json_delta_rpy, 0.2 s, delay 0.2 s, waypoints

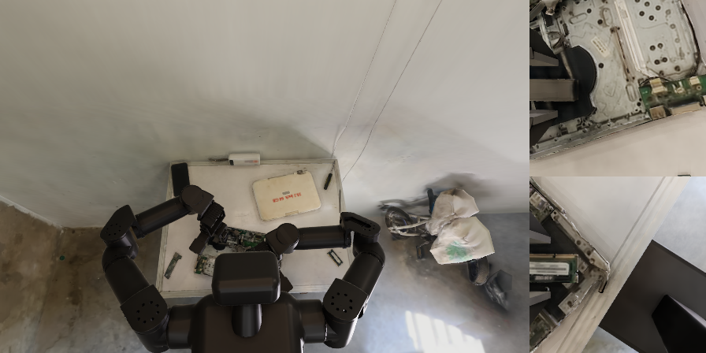R 188 -60 42, -6 1 -100, -54 84 4, 46. L 332 134 40, -6 1 -100, 51 86 -2, 44. Camera -3 -30 1266, 44 -3 -90, -3 -100 2

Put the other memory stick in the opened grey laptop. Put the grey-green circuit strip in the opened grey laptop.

{"right": {"position": {"x": 10.8, "y": -47.9, "z": 22.9}, "rotation": {"roll": 0.1, "pitch": -0.5, "yaw": -0.6}, "grip": 0.45}, "left": {"position": {"x": -13.1, "y": 25.7, "z": 22.1}, "rotation": {"roll": 0.1, "pitch": -0.5, "yaw": 0.1}}}
